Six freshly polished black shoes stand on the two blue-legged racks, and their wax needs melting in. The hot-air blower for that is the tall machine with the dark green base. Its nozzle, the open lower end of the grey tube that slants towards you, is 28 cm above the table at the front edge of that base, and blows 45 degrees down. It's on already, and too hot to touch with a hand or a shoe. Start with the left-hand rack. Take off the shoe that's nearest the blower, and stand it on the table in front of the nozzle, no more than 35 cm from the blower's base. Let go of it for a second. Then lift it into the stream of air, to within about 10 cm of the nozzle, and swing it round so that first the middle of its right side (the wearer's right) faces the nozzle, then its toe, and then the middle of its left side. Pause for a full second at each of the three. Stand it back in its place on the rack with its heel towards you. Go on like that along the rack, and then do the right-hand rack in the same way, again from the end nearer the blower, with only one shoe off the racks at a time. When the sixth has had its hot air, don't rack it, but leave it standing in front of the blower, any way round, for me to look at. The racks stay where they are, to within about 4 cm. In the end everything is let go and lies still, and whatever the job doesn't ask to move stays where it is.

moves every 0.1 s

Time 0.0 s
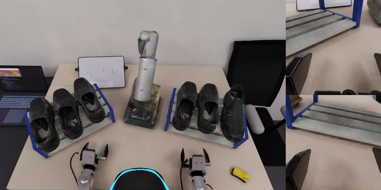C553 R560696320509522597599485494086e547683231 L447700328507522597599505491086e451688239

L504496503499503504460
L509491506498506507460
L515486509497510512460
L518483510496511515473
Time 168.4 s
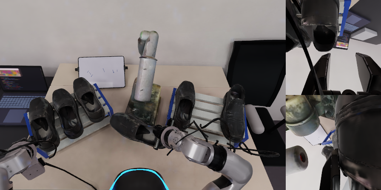C553 R511649322465572560469551420007e565623279 L399645306455568559418495443034e421630244

R515511498494505508493
R515516499493507513493
R506518499492504516493
R499519500492503520493
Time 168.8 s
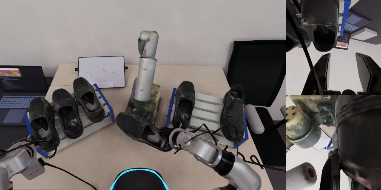C553 R517656323460572557454538420007e570627273 L399645306455568559418495443034e421630244

R497516501492503521493
R497514501493504522493
R497513501493504523493
R496514498493503523493
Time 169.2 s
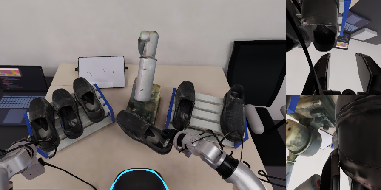C553 R519662324451568555443522421007e573631268 L399645306455568559418495443034e421630244

R493513497493502524493
R491512495494502525493
R491511494494502525493
R489510492495502525493
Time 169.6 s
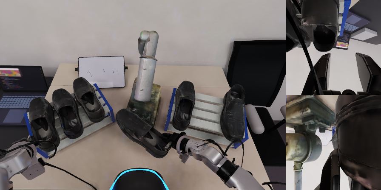C553 R519670323436557552435497424007e575634264 L399645306455568559418495443034e421630244

R488509491495501526493
R487508489495502527493
R487507487495502527493
R489506485496502526493
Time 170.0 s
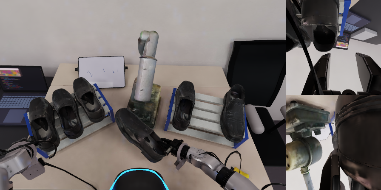C553 R517675321427544552435478427007e576639262 L399645306455568559418495443034e421630244

R490505483496502526493
R491504479496503526493
R492503477496503526493
R493502475496504526493
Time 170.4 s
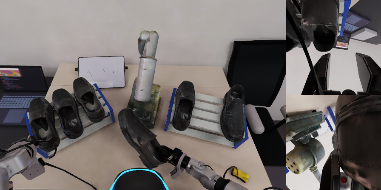C553 R516680315420524555440455434007e577646259 L399645306455568559418495443034e421630244

R492500472497503527493
R494499471497505526493
R495497470497504524493
R495495477499502517493
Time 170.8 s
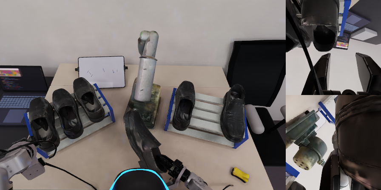C553 R516682307421507562448438441007e576653253 L399645306455568559418495443034e421630244

R494494479499501515493
R494495480499501515493
R495497479497501514493
R495496482498500511493
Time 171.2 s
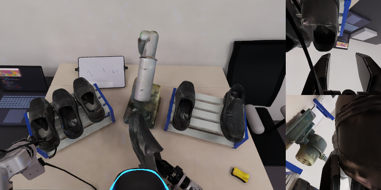C553 R516683302424499565453432444007e576657250 L399645306455568559418495443034e421630244

R494496484498500510493
R493495484498500510493
R494496484498500510493
R495496484498500509493
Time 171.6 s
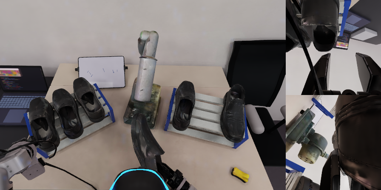C553 R516683300426496567455429445007e575658248 L399645306455568559418495443034e421630244

R494496484499500510493
R495496486499499508493
R494495489499498507493
R495495491498497505493
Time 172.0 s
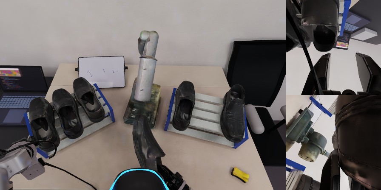C553 R516683298427492568457428446007e575660246 L399645306455568559418495443034e421630244

R495495491498498505493
R495495491498498505493
R494495492498498506493
R495495494499498505493
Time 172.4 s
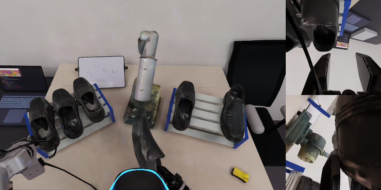C553 R515683297426491567459426446007e575660246 L399645306455568559418495443034e421630244

R497497496499499503493
R499499498
hold
hold
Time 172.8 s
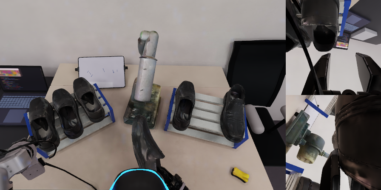C553 R515682296426490566462425446007e575660246 L399645306455568559418495443034e421630244

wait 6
R497501507495497501493
R494502513490494503493
R491502519485491505493
R490501521482490506493
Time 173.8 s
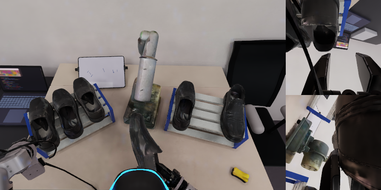C553 R513682301421495561468418453007e575658251 L399645306455568559418495443034e421630244

R490498521480489506493
R491496520479489507493
R491493519479489507493
R493492518478490506493
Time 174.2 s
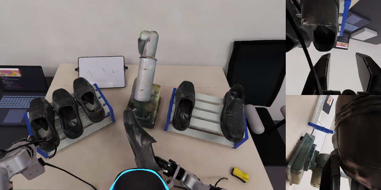C553 R509681306414502551479408467007e576654258 L399645306455568559418495443034e421630244

R495489517478490505493
R496486515478491505493
R498482514478491505493
R500479513478492505493
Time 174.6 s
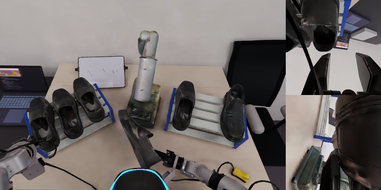C553 R506677310407512536485401493007e575649264 L399645306455568559418495443034e421630244

R502477513478493506493
R503474512478494506493
R506474512479495506493
R507474510481495506493
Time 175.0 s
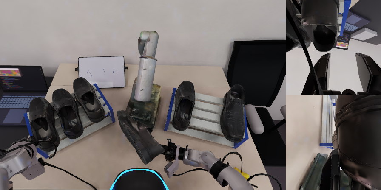C553 R507672313405518524486402517007e574645269 L399645306455568559418495443034e421630244

R509476509483497506493
R510477509485498507493
R507481508492500506493
R505484507498501505493
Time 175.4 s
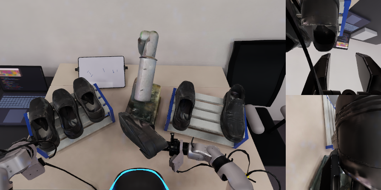C553 R510670315404520519488407533007e573644271 L399645306455568559418495443034e421630244

R501486505501500504493
R501486505502500504493
R501486506502501504493
R501485506503501504493
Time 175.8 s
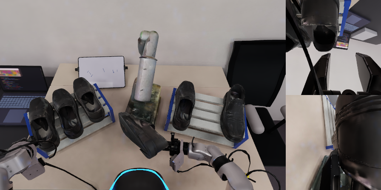C553 R510669315404519519489407534007e573644271 L399645306455568559418495443034e421630244

R500487505503501503493
R500491504
R501496502
hold
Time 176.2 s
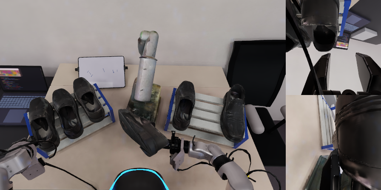C553 R510666316403516520491406533007e573643271 L399645306455568559418495443034e421630244

hold
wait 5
R506492499501498495493
R512483497503496489493
R519475494504495484493
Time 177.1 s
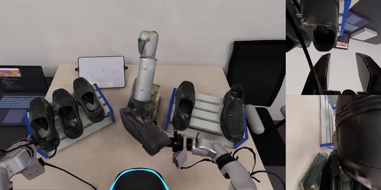C553 R513662316404523518482406528007e573639270 L399645306455568559418495443034e421630244

R522474491504495481493
R526475488504496479493
R527474486505497479493
R528475483505498479493
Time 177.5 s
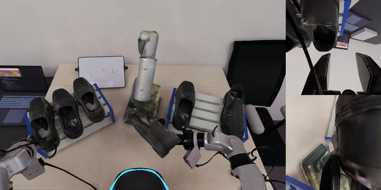C553 R521652312411543516460410520007e574631265 L399645306455568559418495443034e421630244

R529476482506498479493
R530477479507499480493
R531478477507500480493
R530480475508501480493
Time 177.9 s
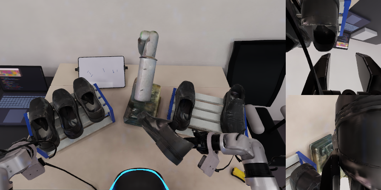C553 R532642304427565521435424508007e574624256 L399645306455568559418495443034e421630244

R527483473507500482493
R519491480505500487493
R519484485508504491493
R521476487513507492493
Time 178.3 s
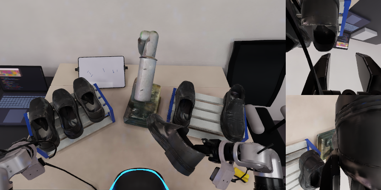C553 R540635296438572531424435500007e574622249 L399645306455568559418495443034e421630244

R523469500517510494493
R520468513518510497493
R522479529515512495493
R527491538512516491493
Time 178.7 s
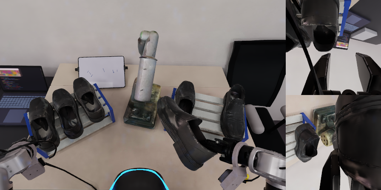C553 R545624300445565552420440491007e573622247 L399645306455568559418495443034e421630244

R522502531505514492493
R526508528504516490493
R529511528504517487493
R536514533504519484493
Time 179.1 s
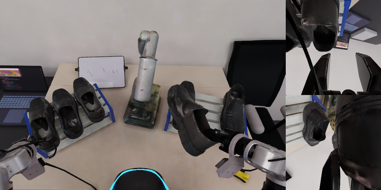C553 R551625310461565565413452496007e574622251 L399645306455568559418495443034e421630244

R540515535504519483493
R531512526502515488493
R532513526502514488493
R532515528501514488493
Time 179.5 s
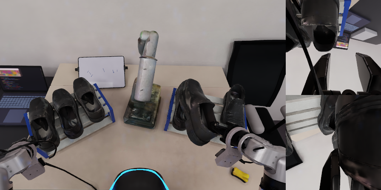C553 R559629318479567572406465505007e574622253 L399645306455568559418495443034e421630244

R534516529501514487493
R538516529501515487493
R540516529502514486493
R541517530502514485493
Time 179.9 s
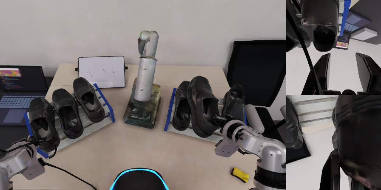C553 R567634327496567574403479513007e573623258 L399645306455568559418495443034e421630244

R541518530502513484493
R539519530502512485493
R539521530502511484493
R533512520502510488493
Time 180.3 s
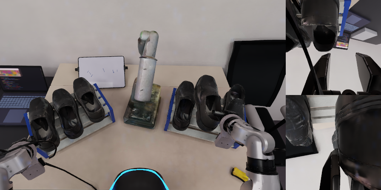C553 R575642337509567573402493519007e573624263 L399645306455568559418495443034e421630244

R525516518501508490493
R520523519499507491493
R518529520497506490493
R517526514498506491493
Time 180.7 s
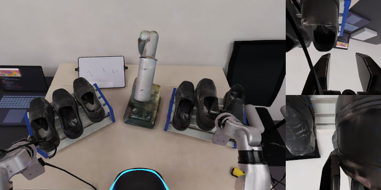C553 R577652342515570570402500521007e573627267 L399645306455568559418495443034e421630244

R517520509501507493493
R515517506502506494493e502512502
R510512506502504495493e502511503
R509504507504503495493
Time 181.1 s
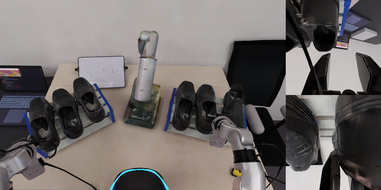C553 R579661343518572567403503523007e573630268 L399645306455568559418495443034e421630244

R509499506505503495493
R511501504504504495493
R510503503503504496493
R510504502502504496493
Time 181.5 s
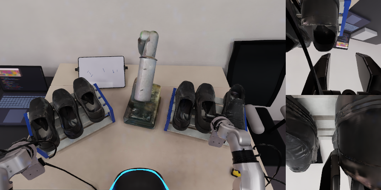C553 R579662344518570569403502524007e573632268 L399645306455568559418495443034e421630244

R510506501502504496493
R510507500501503495493
R511505499500503495493
R510504499499503496493
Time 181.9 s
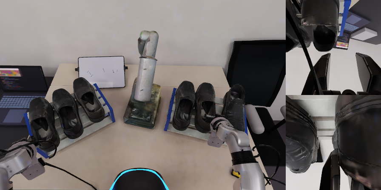C553 R579663345519568571403502524007e574632268 L399645306455568559418495443034e421630244

R510504499499503496493
R509504499499503496493
R509504499499503496493
R509504499499503496493
R509504498499503496493
R508503498499502497493
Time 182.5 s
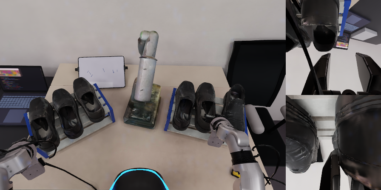C553 R579663345519568571403502524007e574632268 L399645306455568559418495443034e421630244

R507503498499502497493
R506497498499502497522
R504491498499502498522
R499479497499501499516
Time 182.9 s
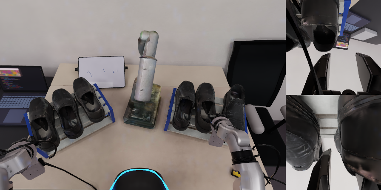C553 R580661345522568570403505525027e573631268 L399645306455568559418495443034e421630244

R494470497499499500500
R491466489499499501500
R489467482499499502500
R491478487504502508500
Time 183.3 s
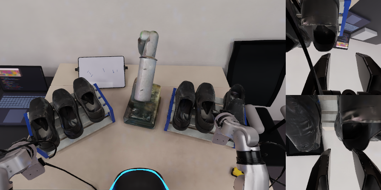C553 R579650341522567571403504526027e573628267 L399645306455568559418495443034e421630244

R493487497510505512500
R496493503514507515500
R495490506516508516500
R496489506517508516500
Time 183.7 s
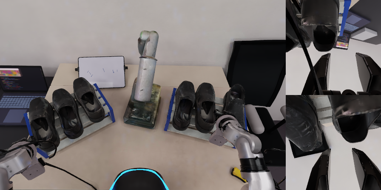C553 R579648341519562576406488533027e574627262 L399645306455568559418495443034e421630244

R496489506517507517500
R499490504517507517510
R500491504517507517510
R503493502517507516516
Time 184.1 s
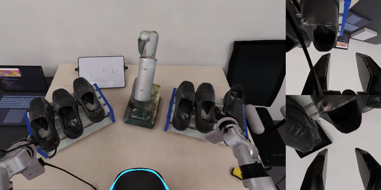C553 R578646342514548586415461536039e575626256 L399645306455568559418495443034e421630244

R504494501517507516511
R506495499517507516515
R507497498517507516510
R509498495518507515516
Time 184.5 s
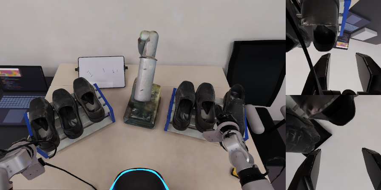C553 R579645342513535593426441532056e574624254 L399645306455568559418495443034e421630244

R511499493518508515511
R511500490518508514506
R512501488518508514500
R512503484517508513500
